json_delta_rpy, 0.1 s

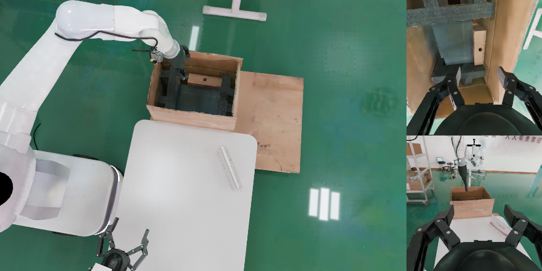R 374 -37 475, 16 98 -12, 99 -15 8, 95. L 402 601 229, 18 20 -96, -4 98 19, 74. Camera 570 30 1416, -4 24 -97, 98 18 0

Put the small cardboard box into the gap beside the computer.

{"left": {"position": {"x": -1.4, "y": -7.6, "z": 13.2}, "rotation": {"roll": 0.0, "pitch": -0.4, "yaw": 0.1}, "grip": 1.00}}
